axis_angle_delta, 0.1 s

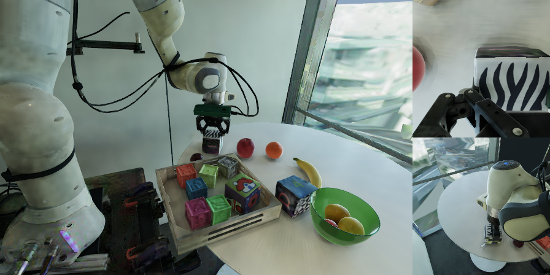R 501 250 57, 0 0 -100, -84 54 0, 69. Camera 188 -454 480, 33 82 -48, 93 -36 2

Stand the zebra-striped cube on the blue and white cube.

position: 0.0 0.0 0.9; rotation: -0.77 0.53 -0.35 0.4; gripper: 2.9
